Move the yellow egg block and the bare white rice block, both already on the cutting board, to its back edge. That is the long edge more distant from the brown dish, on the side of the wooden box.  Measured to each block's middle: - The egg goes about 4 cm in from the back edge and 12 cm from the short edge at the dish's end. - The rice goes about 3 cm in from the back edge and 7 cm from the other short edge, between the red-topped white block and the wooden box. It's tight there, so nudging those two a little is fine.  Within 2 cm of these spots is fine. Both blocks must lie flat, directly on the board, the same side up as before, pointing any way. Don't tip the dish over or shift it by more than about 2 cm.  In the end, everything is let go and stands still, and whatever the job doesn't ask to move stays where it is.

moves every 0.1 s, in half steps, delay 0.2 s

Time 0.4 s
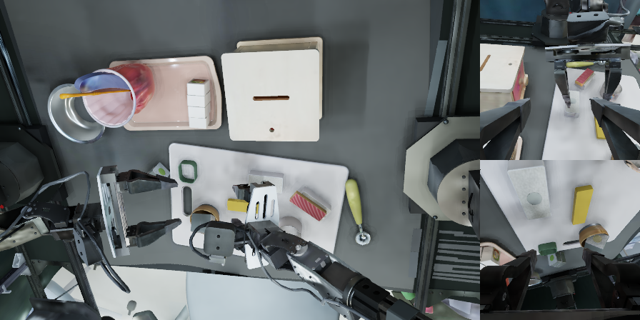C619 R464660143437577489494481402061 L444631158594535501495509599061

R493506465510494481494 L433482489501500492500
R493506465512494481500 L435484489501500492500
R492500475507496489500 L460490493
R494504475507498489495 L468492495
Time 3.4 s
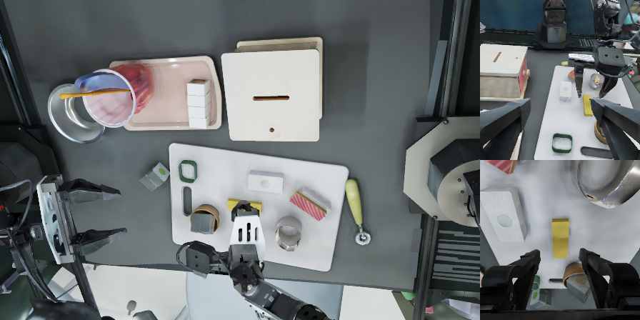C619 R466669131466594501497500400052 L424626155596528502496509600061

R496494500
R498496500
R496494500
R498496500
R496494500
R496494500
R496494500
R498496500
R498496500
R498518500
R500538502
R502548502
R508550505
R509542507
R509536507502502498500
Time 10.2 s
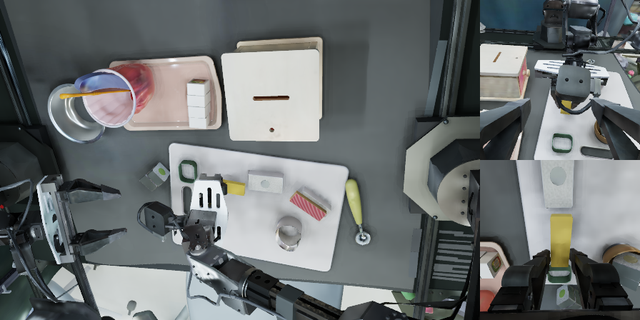C619 R454668149481598501496500400024 L424626155596528502496509600061

R488510519
R490508519
R491508517
R491508517
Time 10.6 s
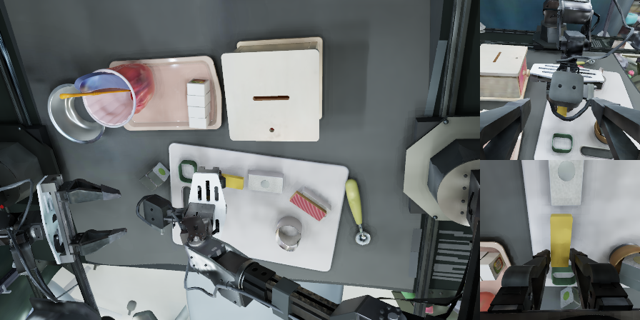C619 R453670151482598501496500400024 L424626155596528502496509600061

R493506513
R495502510
R496500506
R496498506
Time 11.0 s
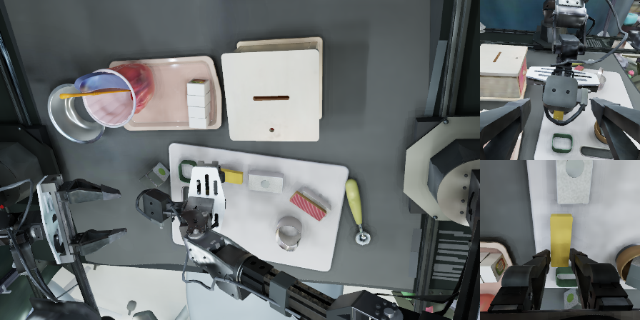C619 R452671153482598501495500400024 L424626155596528502496509600061

R498498506
R498498506
R498498506
R496496506
R496496506
R498498506
R498498504
R498498504
R498498504
R498498504
R498498504
R498498504
hold
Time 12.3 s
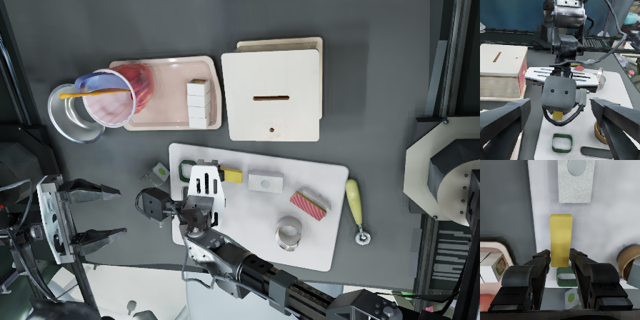C619 R452671153481598501495500400024 L424626155596528502496509600061

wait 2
R496516500
R494532500
R494538500
R494534500
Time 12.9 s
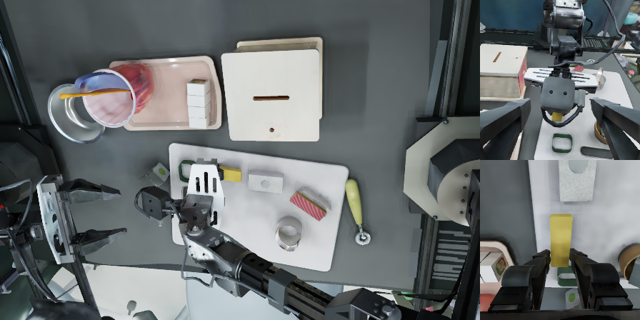C619 R451673154481598501495500400024 L424626155596528502496509600061

R498526500
R500518500
R500510500500500500515
R502510500500500498515
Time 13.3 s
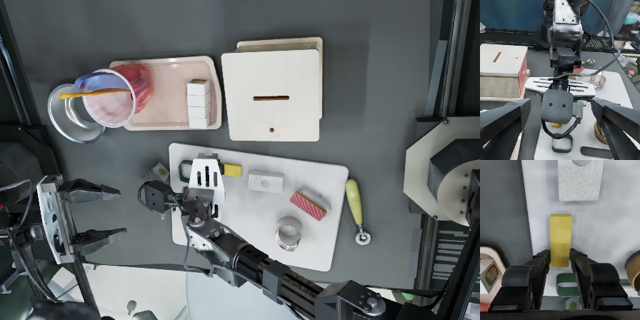C619 R450677153480598501495500400024 L424626155596528502496509600061

R504508502502500498511
R506508502
R506510500
R506510500
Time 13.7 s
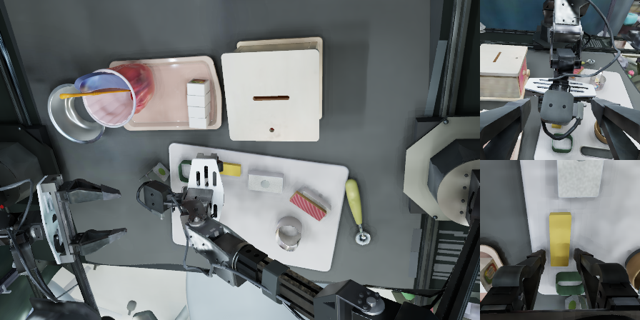C619 R449677153480598501496500400037 L424626155596528502496509600061

R506510500
R516478499
R526448500
R550440496500500498505
R567444491500500500505
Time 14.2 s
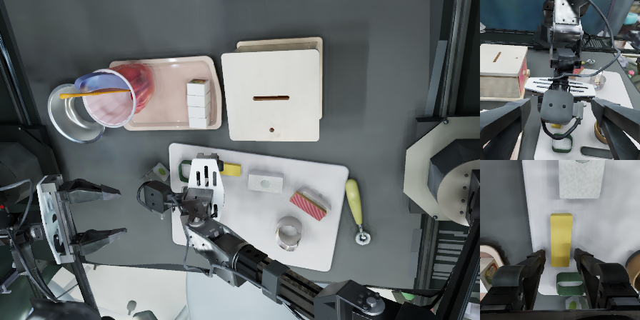C619 R451675154481598501496500400038 L424626155596528502496509600061

R577458490
R579472484500498500515
R578484482500498500515
R570492483500498500508
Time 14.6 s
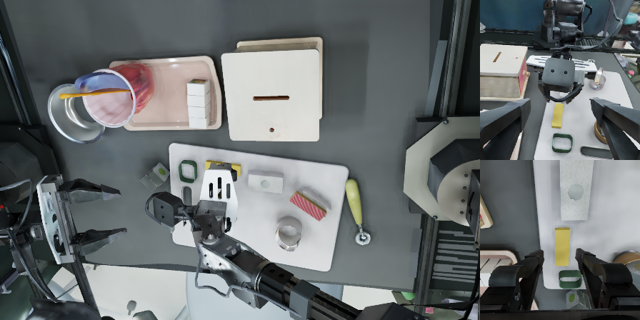C619 R462667153481598501495500400048 L424626155596528502496509600061

R559496487
R543498489
R535502491
R533506491
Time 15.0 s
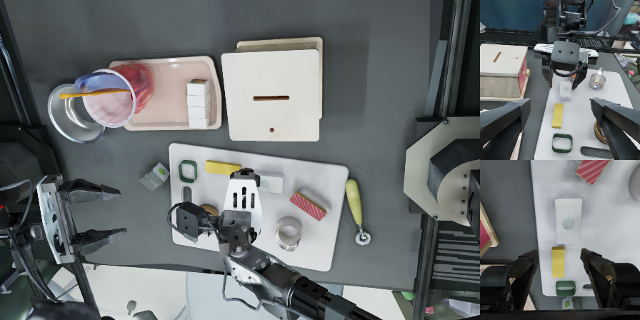C619 R471665151480598501496500400056 L424626155596528502496509600061

R531508490
R529508490
R527508492
R527508490
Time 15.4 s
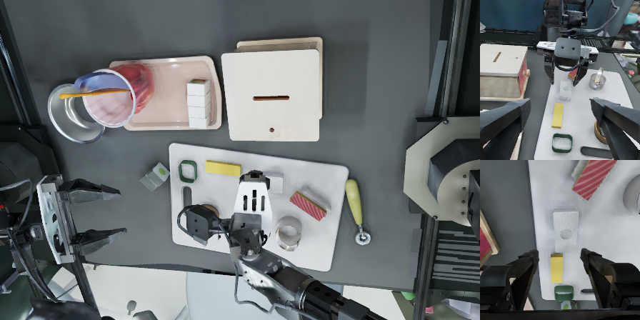C619 R475666150480598501496500400056 L424626155596528502496509600061

R525508492
R523508492
R519506493
R514504495
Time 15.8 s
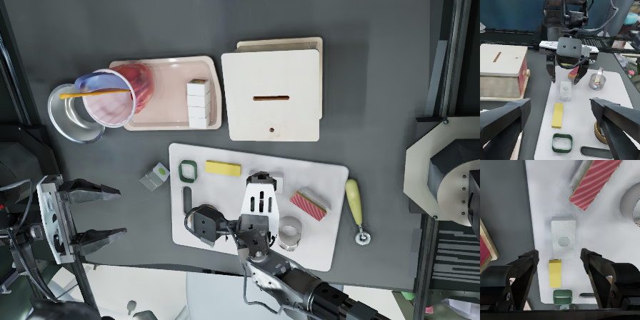C619 R477667150480598500496500400056 L424626155596528502496509600061

R510504497
R510504497
R510504497
R510504497
R510504497
R510504497
R508504497
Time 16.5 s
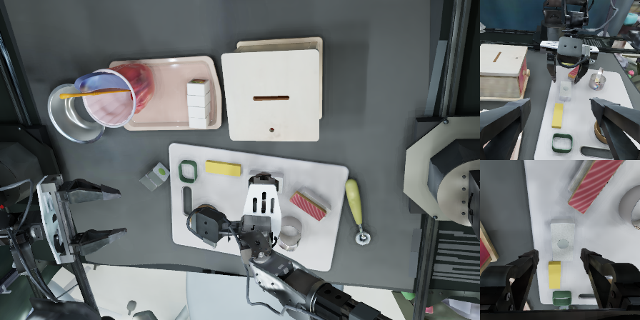C619 R478667149480598501496500400056 L424626155596528502496509600061

R504500498
hold
hold
hold
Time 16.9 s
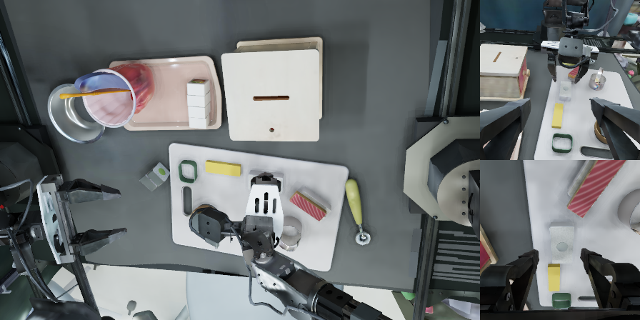C619 R479667149480598501496500400056 L424626155596528502496509600061

hold
R504522498
R504544498
R502552498
R504552500
R504540500
R504532498
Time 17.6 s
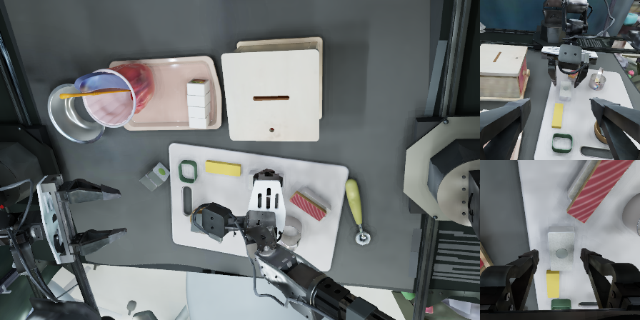C619 R479673149479598500496500400056 L424626155596528502496509600061

R504522500500500496469
R504516500500500496469
R504512500500500498481
R502510500500500498489
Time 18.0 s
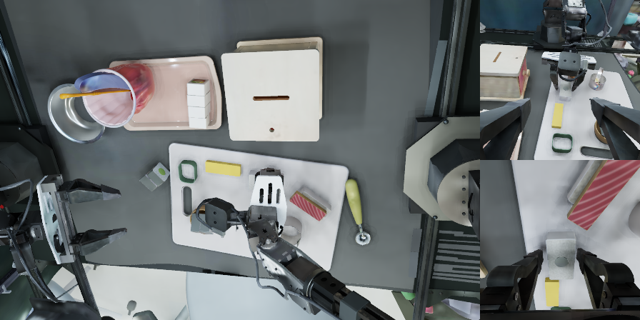C619 R479676149480598501496500400036 L424626155596528502496509600061

R504510500500500498489
R504510500500500496489
R502482502
R500454504
R504420504
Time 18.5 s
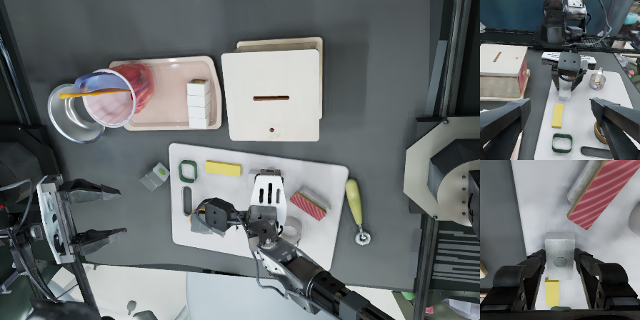C619 R479676149481598501496500400036 L424626155596528502496509600061

R504398504
R527398510
R549406514
R563448517
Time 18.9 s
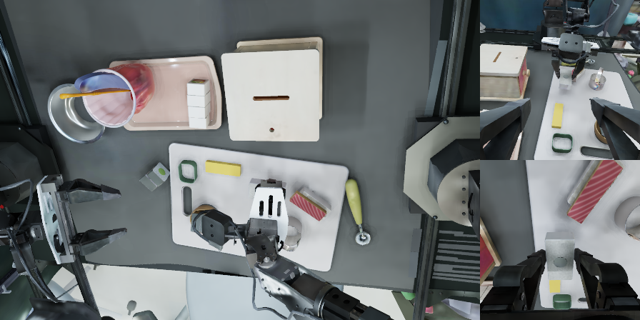C619 R483661149482598501496500400036 L424626155596528502496509600061

R577494520
R569516519
R555534516
R541546513
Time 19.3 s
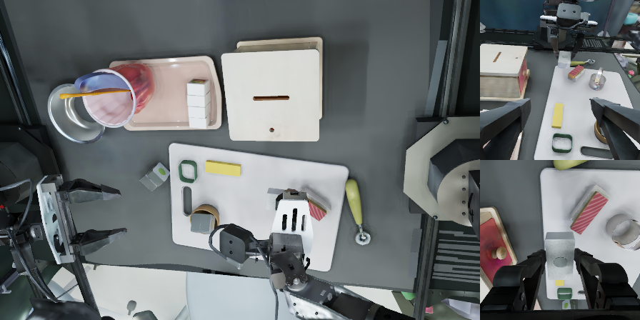C619 R495655152481598501496500400036 L424626155596528502496509600061

R533548511
R525542510
R515528507
R508526507
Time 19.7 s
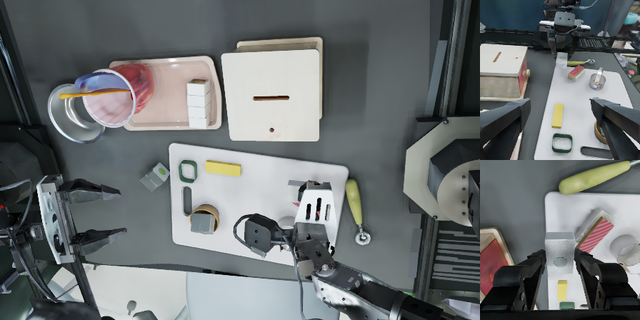C619 R501662153481598500497500400036 L424626155596528502496509600061

R502526506
R502528506
R502528504
R504528506
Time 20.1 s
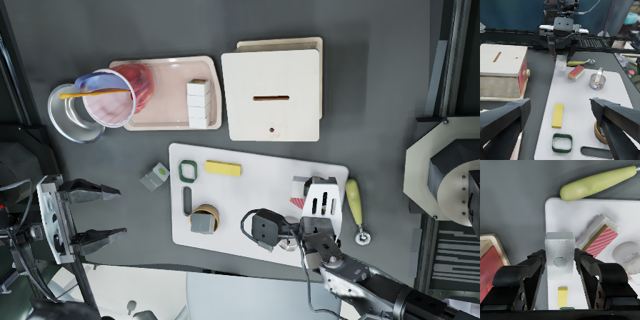C619 R502665153480598500497499400036 L424626155596528502496509600061

R504526506
R504526506
R504524506
R504518506
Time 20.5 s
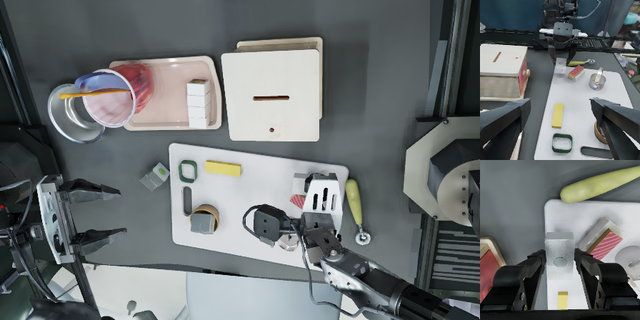C619 R502668153480598500497499400036 L424626155596528502496509600061

R504512506
R504510504
R504510506
R504510506
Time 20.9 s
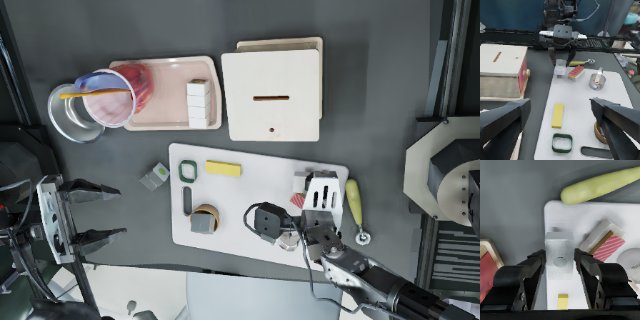C619 R502669153480598500497499400036 L424626155596528502496509600061

R504510504
R504510504
R506512506
R504510504
R502508504
R502510504
R502510504
R502508504
R502508504
R502508504
R502508504
R502508504
R502508504
R500504504
hold
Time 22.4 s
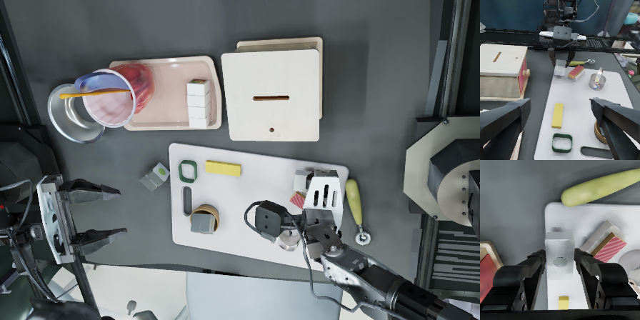C619 R503670154481598500497500400036 L424626155596528502496509600061

hold
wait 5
R498514500
R498528498
R502532500
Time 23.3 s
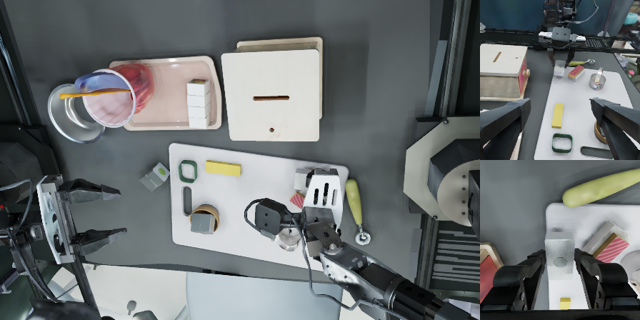C619 R502671154481598500496500400036 L424626155596528502496509600061

R504530500
R506522500
R504516500
R504510500500502500514
